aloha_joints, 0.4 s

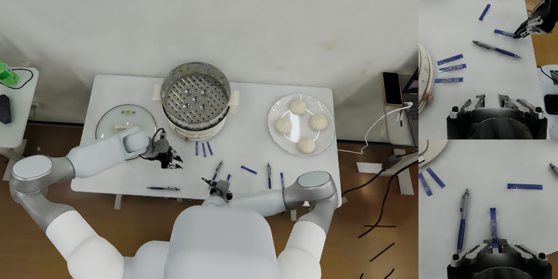R joints -1 65 -85 108 117 34 82, 355 -74 19, 47 -16 -87, -31 -95 1, 10. L joints -18 -39 84 -91 -42 14 38, 429 123 78, 1 -50 -87, -100 -1 -1, 26. Camera 59 -9 1381, 35 1 -93, 7 -100 1
[-0.319, -0.683, 1.467, -1.595, -0.733, 0.251, 0.659, 0.29, -0.020, 1.136, -1.480, 1.889, 2.034, 0.596, 1.425, 0.11]

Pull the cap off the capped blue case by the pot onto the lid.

[-0.319, -0.683, 1.467, -1.595, -0.733, 0.251, 0.659, 0.30, 0.132, 0.985, -1.471, 1.984, 2.173, 0.160, 1.238, 0.00]
